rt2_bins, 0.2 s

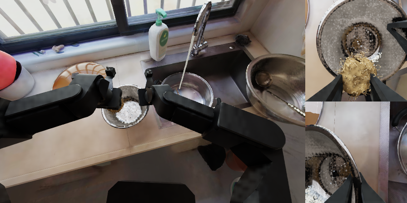R 547 27 278, 35 41 -84, 30 -90 -31, 9. L 475 130 350, 15 -10 -98, -12 -99 8, 40. Camera 247 -35 811, 47 4 -88, 4 -100 -2

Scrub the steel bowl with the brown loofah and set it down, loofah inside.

0 130 130 143 126 126 129 255 145 120 121 126 130 134 203
